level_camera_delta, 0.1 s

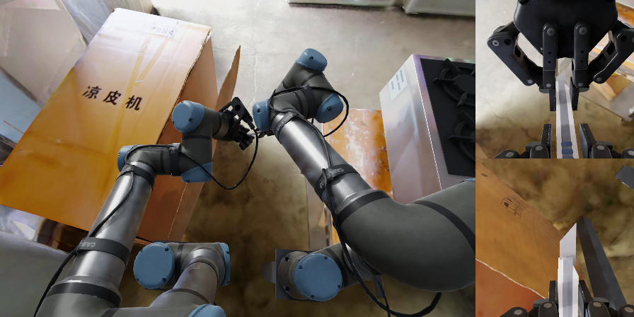R 92 754 439, -35 91 -19, 50 1 -87, 20. L 47 727 415, 54 79 29, 48 0 -88, 30. Camera 1052, 1 91 41, 100 -2 0

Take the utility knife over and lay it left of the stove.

R507503505500500500480 L495493497500500500531
